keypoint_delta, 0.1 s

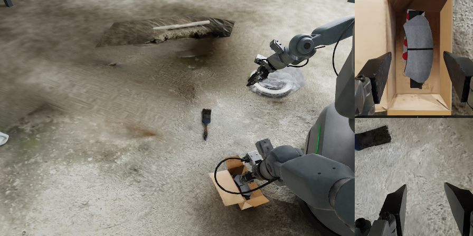R 354 808 1027, -54 82 20, 34 0 94, 40. L 265 886 529, -13 92 37, 94 0 33, 53. Camera 993, 0 72 70, 100 0 0

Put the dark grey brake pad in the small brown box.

R500500500499500496502500504 L487438506495499501503499504
